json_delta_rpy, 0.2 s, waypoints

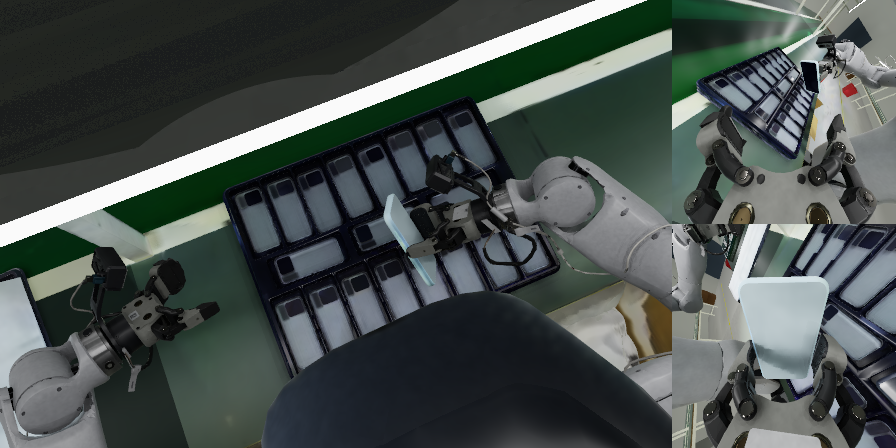R 316 -174 171, 15 87 -46, 59 -46 -66, 82. L 366 169 237, 27 -93 -23, -71 -36 61, 117. Camera 191 18 1015, 23 -9 -97, -39 -92 0

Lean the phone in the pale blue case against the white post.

{"right": {"position": {"x": 2.7, "y": 28.4, "z": 9.0}, "rotation": {"roll": 4.4, "pitch": -1.1, "yaw": 0.5}, "grip": 0.51}, "left": {"position": {"x": 0.9, "y": -15.8, "z": 1.6}, "rotation": {"roll": -2.2, "pitch": 0.5, "yaw": -1.8}, "grip": 0.96}}
